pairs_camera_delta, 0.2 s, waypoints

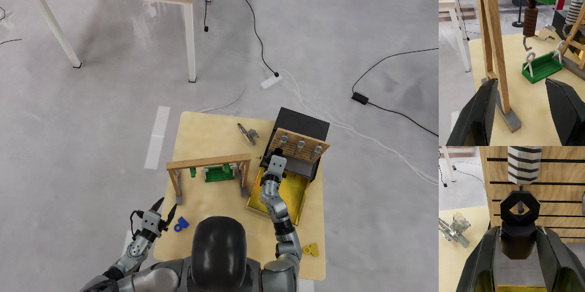R 210 34 1015, 28 -74 61, 95 29 -10, 28. L -166 189 912, 44 -72 54, 89 41 -17, 42. Camera 1073, 2 -42 -91

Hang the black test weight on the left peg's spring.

R: position x=+3 y=-1 z=+6 rotation rx=-0.6 ry=-0.1 rz=-0.1 grip=-28 | L: position x=+0 y=+0 z=+0 grip=+1
